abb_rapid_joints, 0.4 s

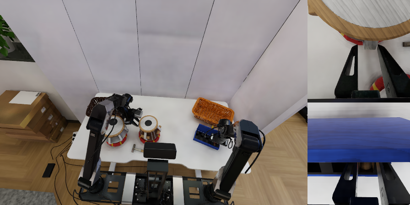R joints -13 117 -47 9 -2 7, 304 -415 30, 19 -8 -98, -37 -93 1, 25. L joints -15 131 -100 56 -34 87, 357 132 131, -9 -55 -83, -97 23 -4, 29. Camera -130 13 928, 65 2 -76, 6 -100 2
T_ROB_R: MoveAbsJ [-13.4,117.1,-47.3,9.5,-2.0,7.2], vmax, fine, tool0;
T_ROB_R: g_MoveTo 25.1;
T_ROB_L: MoveAbsJ [-14.5,131.3,-100.4,56.1,-34.3,86.8], vmax, fine, tool0;
T_ROB_L: g_MoveTo 29.3;

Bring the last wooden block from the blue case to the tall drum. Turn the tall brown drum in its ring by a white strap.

T_ROB_R: MoveAbsJ [-13.4,118.0,-46.7,7.6,-2.0,7.2], vmax, fine, tool0;
T_ROB_R: g_MoveTo 9.6;
T_ROB_L: MoveAbsJ [-15.0,131.2,-99.2,54.9,-34.3,86.5], vmax, fine, tool0;
T_ROB_L: g_MoveTo 0.0;
